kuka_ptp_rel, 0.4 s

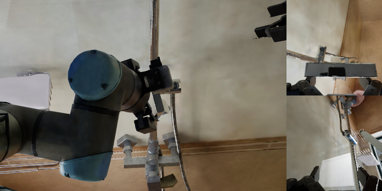R joints -88 -79 -133 -20 127 -37, 461 -265 537, 47 62 -63, -80 60 0, 75. L joints -109 -80 -143 -13 81 -116, 367 -6 423, 47 -33 -82, -88 -16 -45, 82. Camera -242 69 1167, 64 -7 -76, -11 -99 0

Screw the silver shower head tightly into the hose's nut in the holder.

R: GRIP(74.8)
L: PTP_REL {A1 -16.29, A2 -5.69, A3 9.74, A4 -6.05, A5 21.40, A6 -24.30}
L: GRIP(42.2)
